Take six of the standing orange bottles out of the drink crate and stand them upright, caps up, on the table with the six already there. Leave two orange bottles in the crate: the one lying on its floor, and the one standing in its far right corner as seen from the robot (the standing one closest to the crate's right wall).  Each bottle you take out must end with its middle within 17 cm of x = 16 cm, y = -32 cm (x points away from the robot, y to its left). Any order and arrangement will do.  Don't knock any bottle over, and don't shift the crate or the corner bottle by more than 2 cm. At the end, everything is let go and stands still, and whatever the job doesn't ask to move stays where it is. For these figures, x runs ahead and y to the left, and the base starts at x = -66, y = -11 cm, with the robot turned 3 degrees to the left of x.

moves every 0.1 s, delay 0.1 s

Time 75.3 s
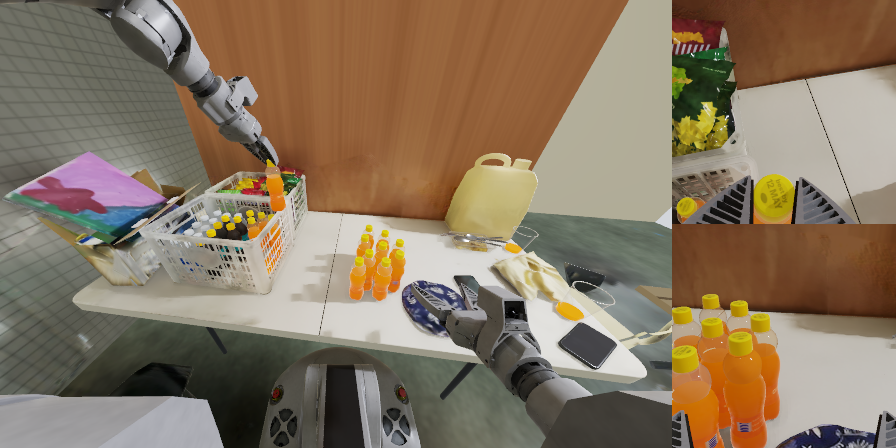C533 R567600343502542591600498499119e550560176 L447543409525578558594496466027e399473286 E500533

L540501494501505500490
L540501494500506500490
L541501493500506499490
L542501493500506499490
L540501493501506500490
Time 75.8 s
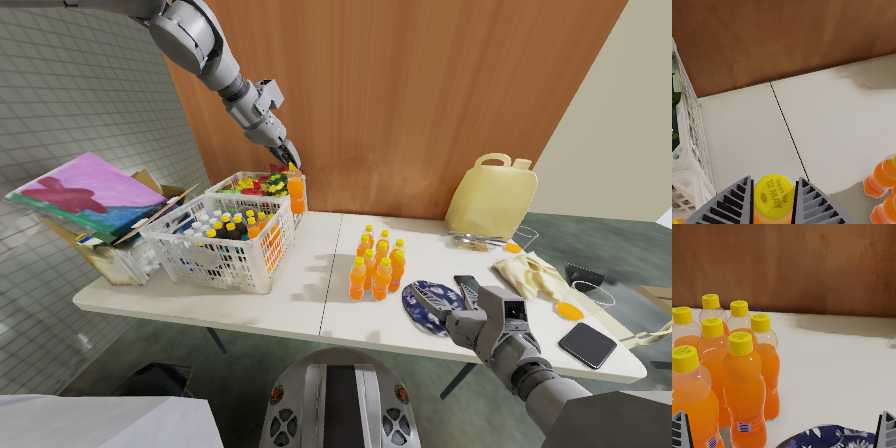C533 R567600343502542591600498499119e550560176 L468545407530578555590495457027e403471289 E500533

L540502493501506500490
L541502493500506499490
L541502493500506499490
L541502492500506499490
L541502492500507500490
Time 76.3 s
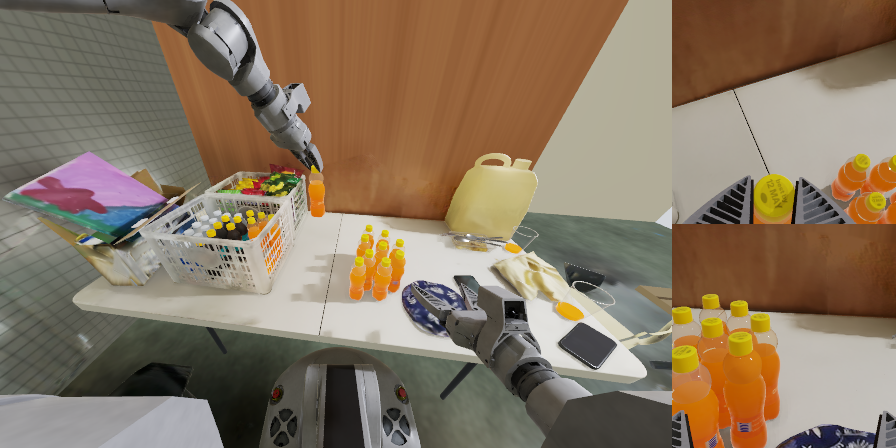C533 R567600343502542591600498499119e550560176 L485546404535577553586496449027e409469294 E500533

L541502492500507500490
L540502493500506499490
L540502493500506499490
L541502492500506499490
L541502492500507500490e517504514
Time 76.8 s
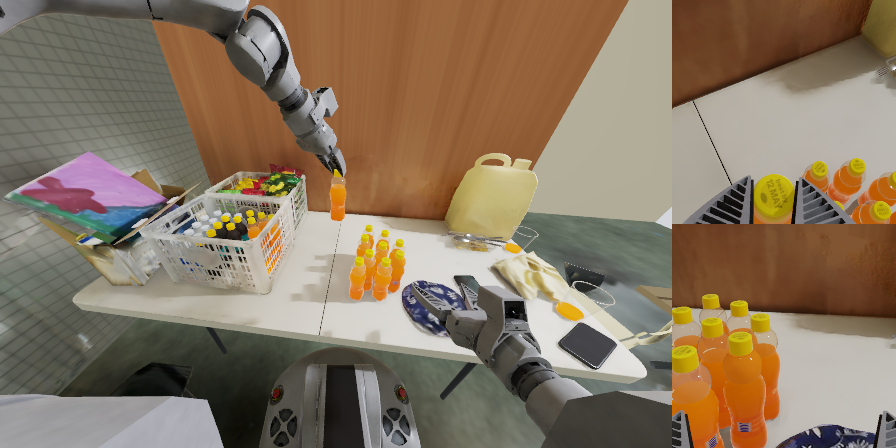C533 R567600343502542591600498499119e550560176 L504548402540577549580496440027e417469299 E500533

L541503492500507500490e517505514
L537507493499506500490
L537506493499506500490
L539502494500506500490
L540502493501506500490
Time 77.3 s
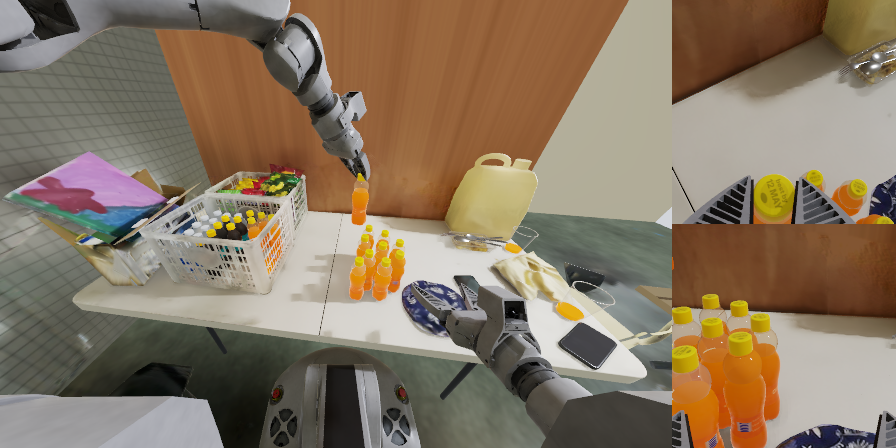C533 R567600343502542591600498499119e550560176 L520550399545578544574495433027e425469304 E500533

L541502493501506499490
L540502493500505499490
L539503493500505500490
L541503492500505500490
L541503492500505500490e524508510
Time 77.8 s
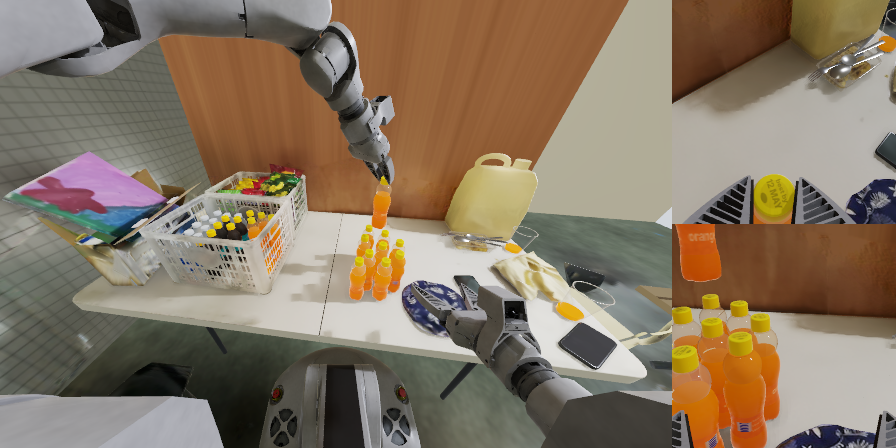C533 R567600343502542591600498499119e550560176 L538552396549578540568495427027e437470308 E500533

L540504492500505499490e524510509
L537510492500505500490
L537510492500504500490
L539508492500504500490
L539509491500504500490
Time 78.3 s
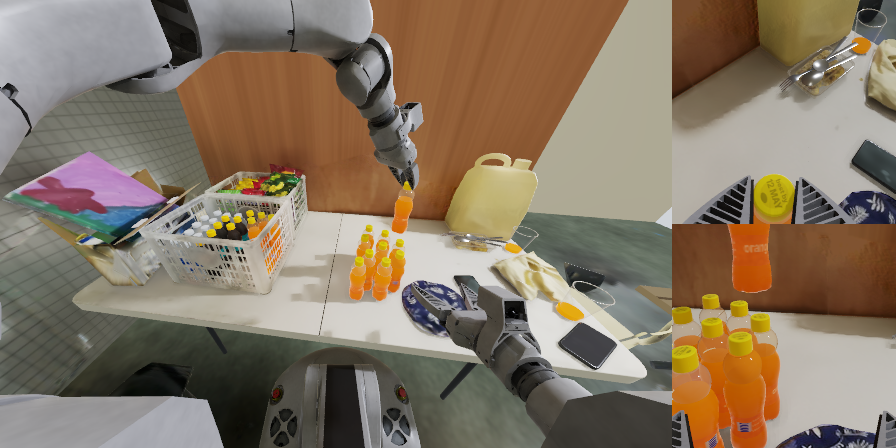C533 R567600343502542591600498499119e550560176 L556555394551578537562496422027e450474312 E500533

L539511491500504500490
L535517492
L532522493e519517507
L519530496e507519510
L509536496
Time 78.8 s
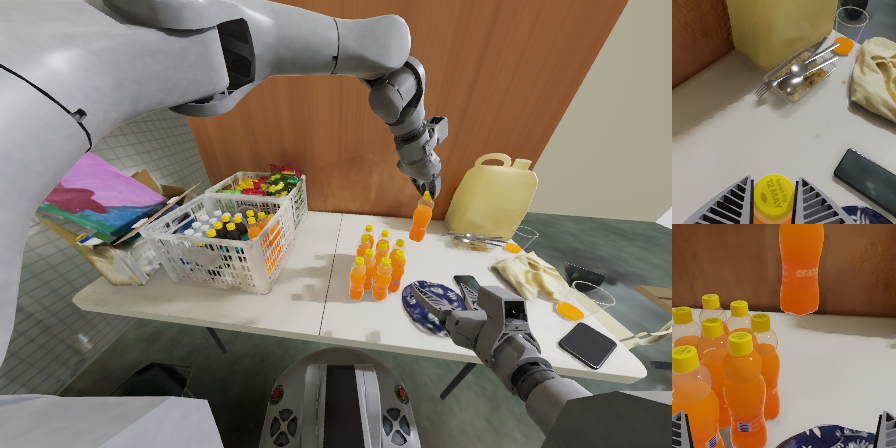C533 R567600343502542591600498499119e550560176 L571563392552578535559496420027e462479314 E500533

L502538498
L501537499
L501537499
L502537499
L502536499
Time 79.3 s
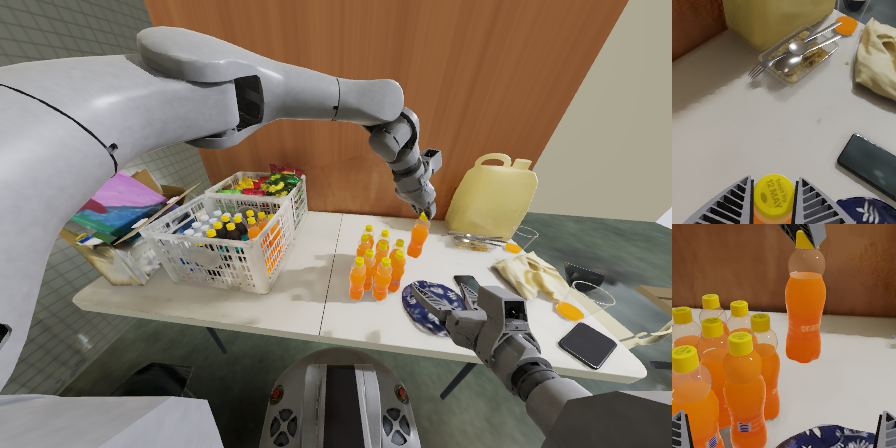C533 R567600343502542591600498499119e550560176 L572582391552578535559496420027e461488319 E500533

L502536498
L502522498e496516507
L502519498e497515506
L501520499
L500523499
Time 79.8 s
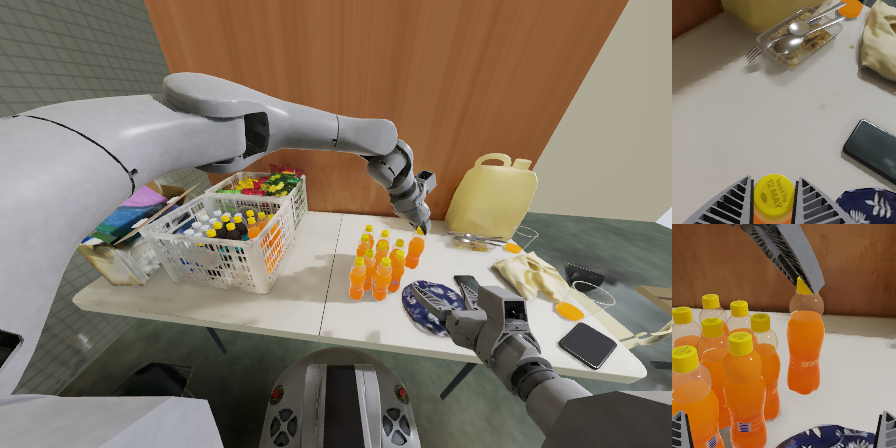C533 R567600343502542591600498499119e550560176 L573596391553578535559496419027e461497322 E500533

L502512499
L502509499
L502509500
L502511499
L503508499
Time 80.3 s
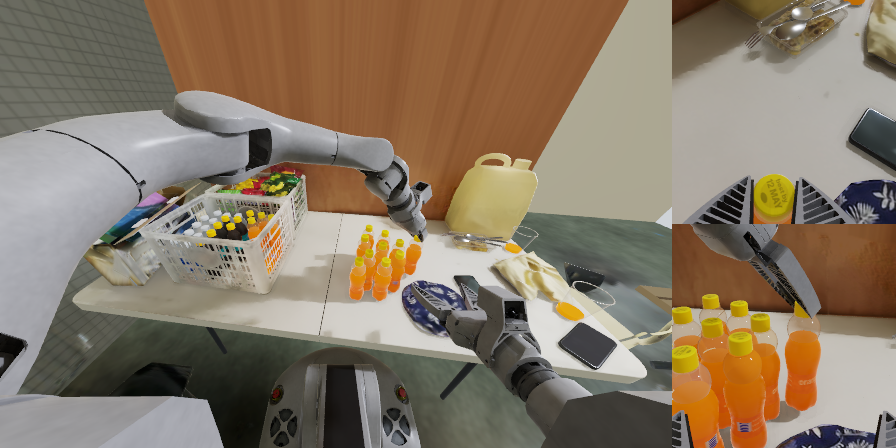C533 R567600343502542591600498499119e550560176 L572604391552578534559496420027e461501324 E500533

L502506499
L502505499
L502505499
L502505500
L502504499
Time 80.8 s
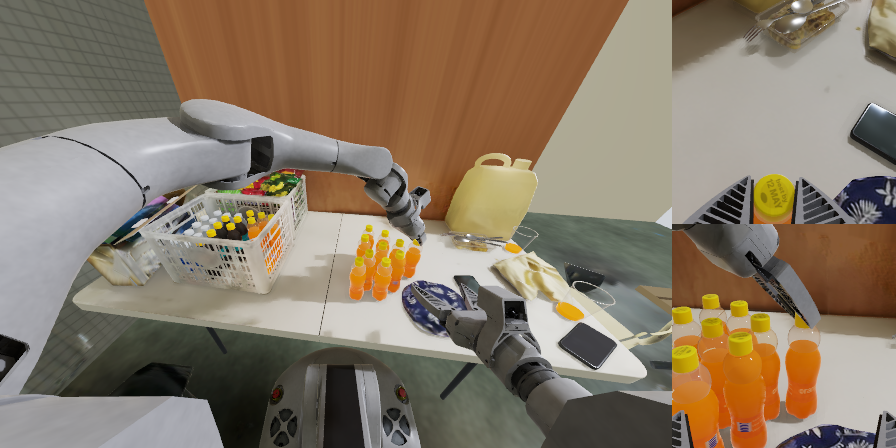C533 R567600343502542591600498499119e550560176 L572607391552578534559496420027e461503324 E500533

L502502499
L502500500
hold
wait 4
L501499499500500499520
L501499499500500499520
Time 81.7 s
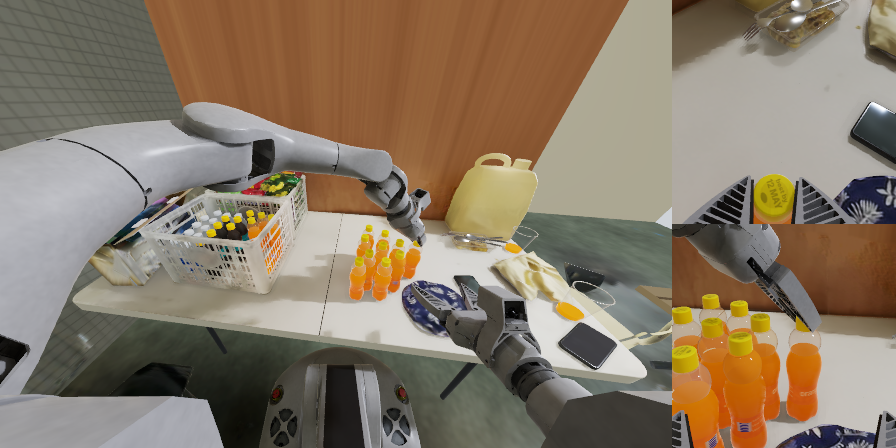C533 R567600343502542591600498499119e550560176 L573608391553578534559495420027e461504324 E500533

L500500500500500500519
L500500500500500500505
hold
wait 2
L494485497
L489470494
